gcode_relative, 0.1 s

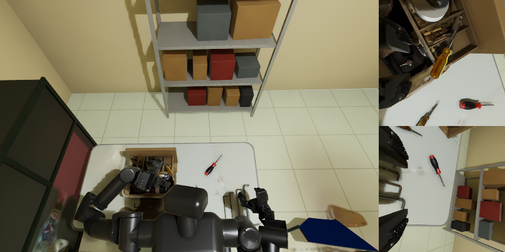R 267 -335 189, 79 20 -58, 25 -97 1, 82. L 345 165 123, 30 -30 -91, -49 -86 12, 45. Camera -112 -24 1392, 57 2 -82, 0 -100 -2

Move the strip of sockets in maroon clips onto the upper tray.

T2 G91 G1 X-0.7 Y-0.6 Z-5.8 A0.0 B0.0 C0.0 S44.5
